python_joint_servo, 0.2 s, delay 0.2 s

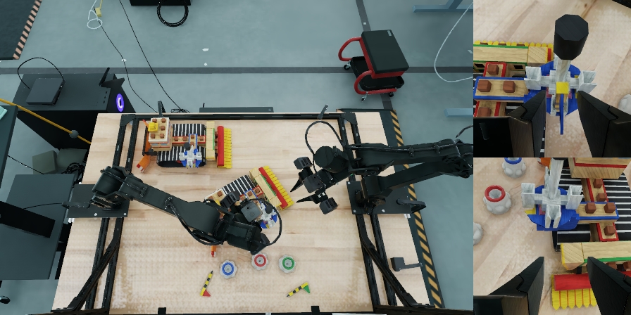R joints -1 55 44 -36 -12 -24, -33 -175 180, -22 64 -73, 90 43 10, 33. L joints -21 119 104 -45 -32 -45, -102 -47 178, 35 -59 -73, -85 -53 2, 25. Camera -304 19 1016, 43 -1 -90, -1 -100 0
right.servo_j([-0.011, 0.965, 0.767, -0.636, -0.211, -0.418])
right.gripper.move(0.033)
left.servo_j([-0.374, 2.070, 1.820, -0.789, -0.553, -0.787])
left.gripper.move(0.025)

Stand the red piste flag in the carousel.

right.gripper.move(0.034)
left.servo_j([-0.433, 2.004, 1.853, -0.918, -0.584, -0.847])
left.gripper.move(0.026)
